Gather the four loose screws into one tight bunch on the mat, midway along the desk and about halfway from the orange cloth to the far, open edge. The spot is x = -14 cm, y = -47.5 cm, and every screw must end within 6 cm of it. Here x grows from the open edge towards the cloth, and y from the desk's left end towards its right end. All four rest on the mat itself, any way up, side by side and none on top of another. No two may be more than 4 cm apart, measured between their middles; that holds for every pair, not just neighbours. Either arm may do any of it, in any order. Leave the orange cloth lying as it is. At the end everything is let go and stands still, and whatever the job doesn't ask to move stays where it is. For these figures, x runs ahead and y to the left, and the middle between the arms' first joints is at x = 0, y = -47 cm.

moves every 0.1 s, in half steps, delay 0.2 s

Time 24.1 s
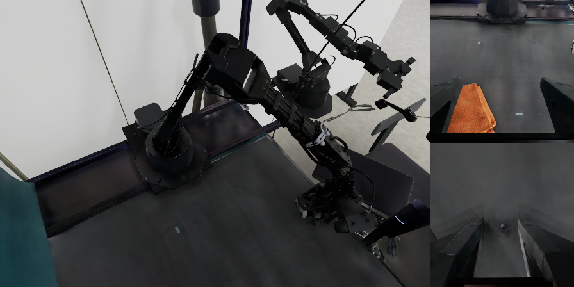C553 R572678318504597477402500483026 L550610228451520585586498550066

R496500500500500500488
R498498499500500500490
R498498499500500500493
R498498499500500500494
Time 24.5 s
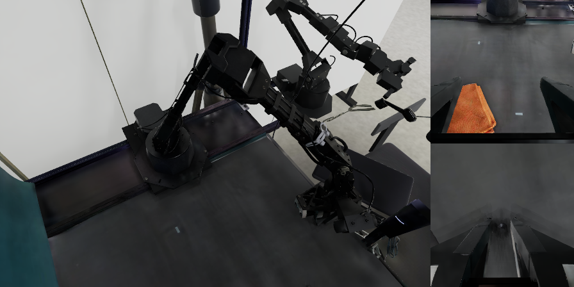C553 R572678318504597477401500483012 L550610228451520585586498550066

R498498499500500500495
R498500499500500500495
R501498498500500500495
R501498498500500500504
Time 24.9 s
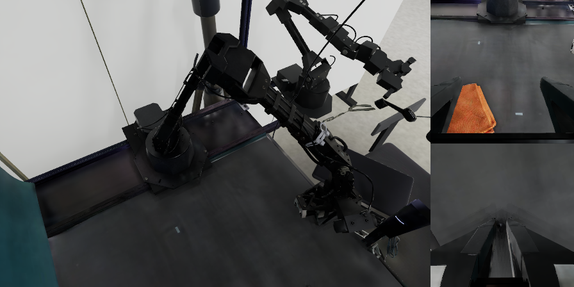C553 R572678318504597477401500483007 L550610228451520585586498550066

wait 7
R500484500
R500468500
R483454485499494497500
R471440471499490495500
R455450451499488495500
R446464439499486495500
